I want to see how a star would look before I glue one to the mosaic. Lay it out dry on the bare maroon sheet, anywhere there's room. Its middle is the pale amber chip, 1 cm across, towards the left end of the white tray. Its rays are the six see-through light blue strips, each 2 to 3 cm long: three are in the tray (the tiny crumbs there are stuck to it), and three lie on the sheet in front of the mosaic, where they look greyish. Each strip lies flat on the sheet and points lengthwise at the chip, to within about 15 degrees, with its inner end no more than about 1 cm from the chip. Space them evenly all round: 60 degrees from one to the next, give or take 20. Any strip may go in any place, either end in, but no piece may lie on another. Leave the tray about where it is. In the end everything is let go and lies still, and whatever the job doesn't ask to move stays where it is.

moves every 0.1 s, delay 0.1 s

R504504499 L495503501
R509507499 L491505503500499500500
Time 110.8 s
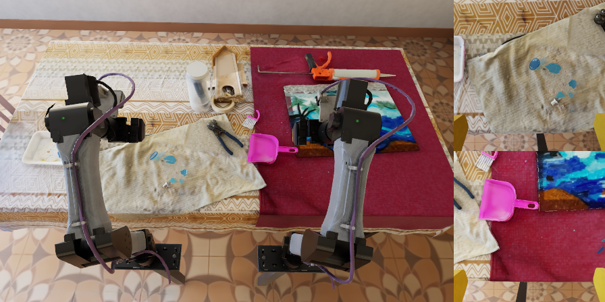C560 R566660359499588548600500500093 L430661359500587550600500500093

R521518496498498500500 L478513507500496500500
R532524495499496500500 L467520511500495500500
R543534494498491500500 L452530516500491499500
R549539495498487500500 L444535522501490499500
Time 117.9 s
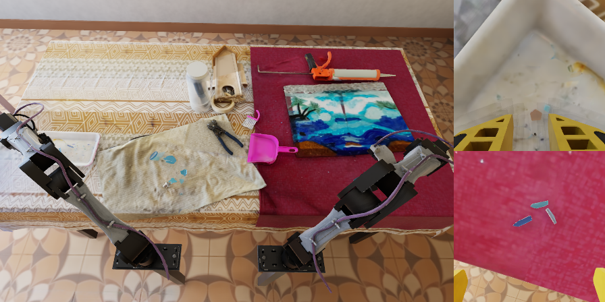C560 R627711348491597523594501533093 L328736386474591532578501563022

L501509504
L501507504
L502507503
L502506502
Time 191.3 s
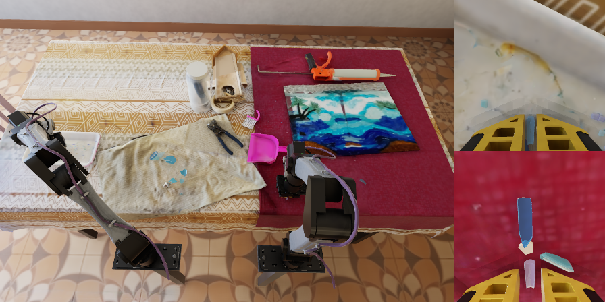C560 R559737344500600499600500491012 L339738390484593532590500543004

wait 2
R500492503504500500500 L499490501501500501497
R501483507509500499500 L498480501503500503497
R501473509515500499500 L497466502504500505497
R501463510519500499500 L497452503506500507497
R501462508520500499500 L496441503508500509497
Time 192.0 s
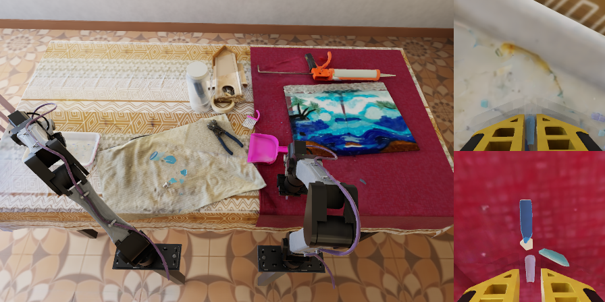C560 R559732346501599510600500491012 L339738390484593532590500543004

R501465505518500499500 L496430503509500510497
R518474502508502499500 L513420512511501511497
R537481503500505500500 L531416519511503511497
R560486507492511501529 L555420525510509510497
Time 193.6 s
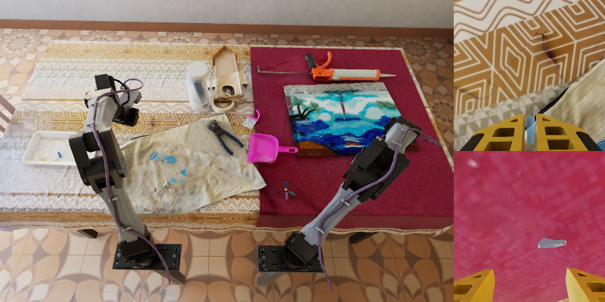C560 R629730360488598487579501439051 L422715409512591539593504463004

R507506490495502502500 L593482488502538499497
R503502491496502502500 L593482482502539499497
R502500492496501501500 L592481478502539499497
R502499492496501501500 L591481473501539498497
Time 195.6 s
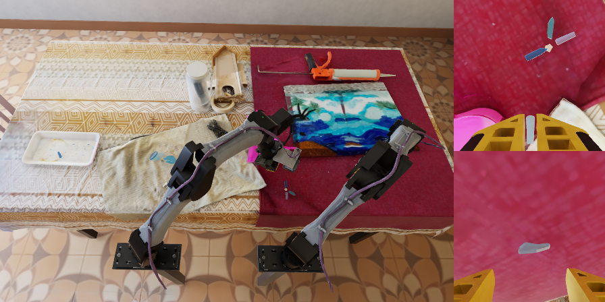C560 R631732358486597482578500438051 L550721358534593486451504413004

L517527481497505500497
L512520490498502499497
L509517493
L506512493
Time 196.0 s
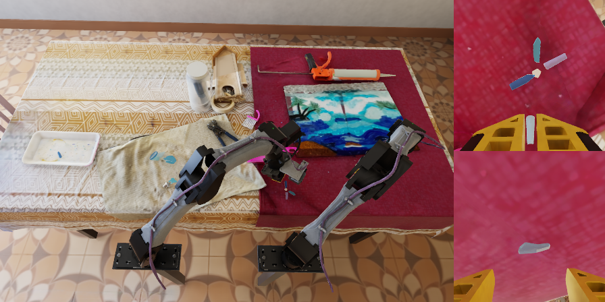C560 R631732358486597482578500438051 L553728355533593484448504415004

L504509492
L503507491
L502506491497501500497
L501506490497501501497
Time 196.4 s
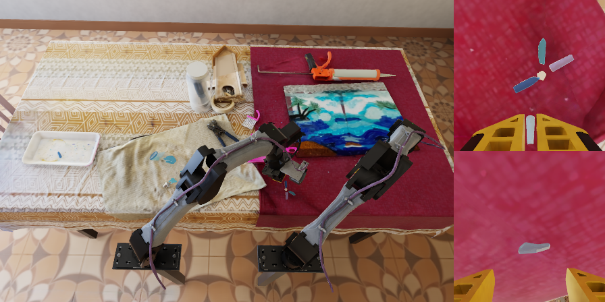C560 R631732358486597482578500438051 L554728356533593485448505415004

L501506490497501501497
L502504491497501501497
L501504493
L500503496
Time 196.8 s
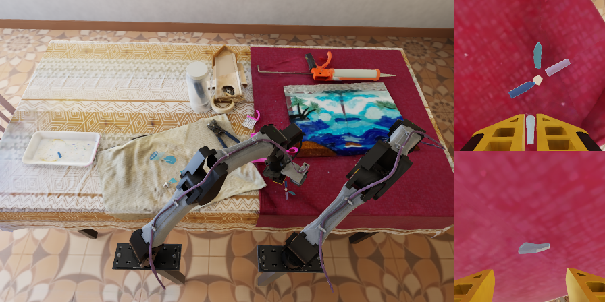C560 R631732358486597482578500438051 L554730353533593482447503415004

hold
L500498500
L500498501
L499498501
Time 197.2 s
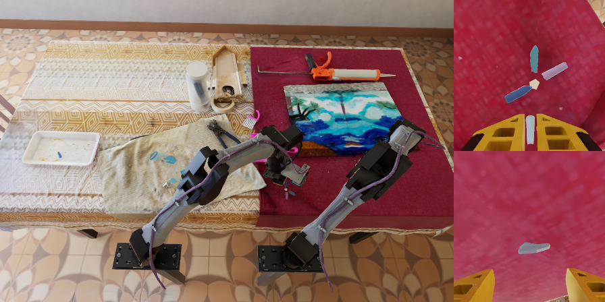C560 R631732358486597482578500438051 L555730353533593482447502415004

L499498501
L499498501
L499498501
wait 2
L499498501
R501503500500500500490 L501501499
R503506500500501500490 L502504497
R504510499499501500494 L504508496
R505513500 L505512494
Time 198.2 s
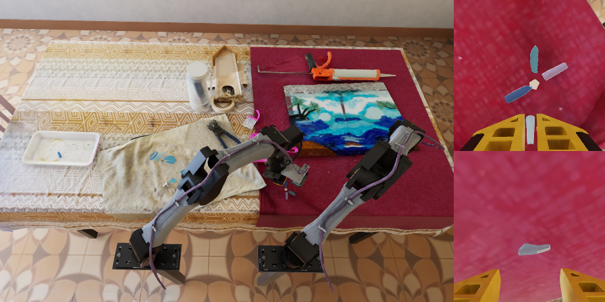C560 R631734358485597481578500438042 L554730353533593482447502415004

R505512500500501500500 L505517493499501501497
R505511500 L505520493
R504508500 L505520496
R504507500 L505519497
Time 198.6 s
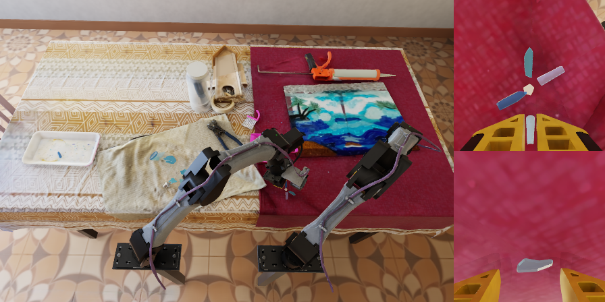C560 R631736358485597481578500438042 L555734351531593480447500415004

R503506498 L504516498500500500497
R502506497 L503515498
R501506497 L503512498
R501507496 L503509497
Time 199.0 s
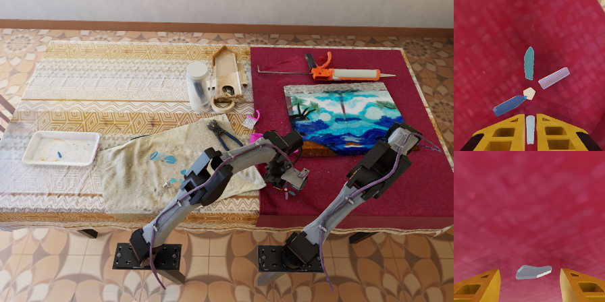C560 R632737359486597482578500438042 L555736351531593480447499415004

R500507496 L503508497
R500506496 L503508497
R500505495 L502508497
R499505495 L502507497
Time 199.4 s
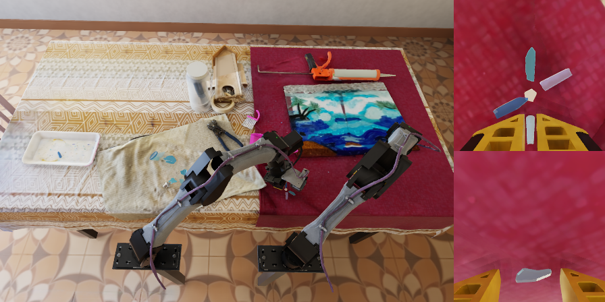C560 R632737359486597482578500438042 L555737351531593480447500415004

R499505495 L501505498
R499505495 L501502500
R499503497
R500502498
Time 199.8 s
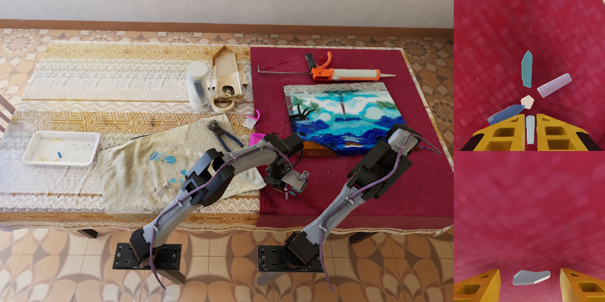C560 R632738358485597482578500438042 L556738351531593480447500415004

R500502498
R500502498
R500502499
R500502498
R500502499
R500502499
R500502499
R500502499
R500502499
R500502499499500501478 L500500501500500500514
R500502498499500501478 L500500501500500500506
R500502499499500501489
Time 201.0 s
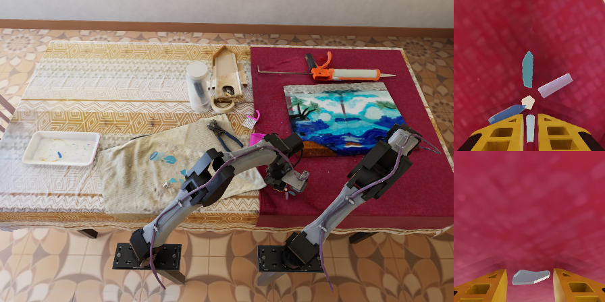C560 R632738358485597482578500437023 L556738351531593480447500415013

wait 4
L501498501
L501498501
L501498501
L501498501
L501498501
L501498501
L501498501
hold
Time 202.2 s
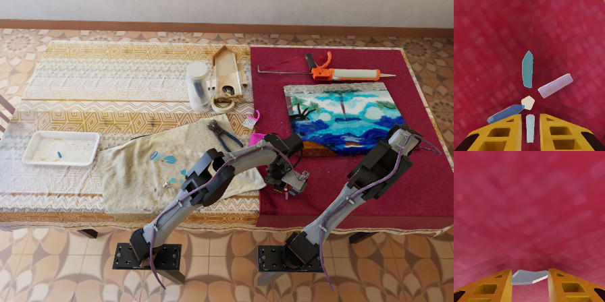C560 R632738358485597482578500437023 L556738351531593480447500415009

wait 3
R501493501501500499500 L501490501501500499500
R503485502502500497500 L503480502503500497500
R503475503504500495500 L503467502504500494500
R504465504506500493500 L503455502506500492500
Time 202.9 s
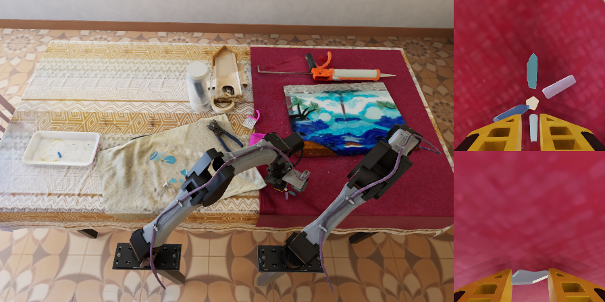C560 R632738358485597482578500437023 L557738351532593481447501415009

R506442504514500486500 L503443502507500490500
R508419506522500478500 L502434502508500489500
R511403508533499469500 L487429514508498489500
R515398514541498462500 L470431526507496491500
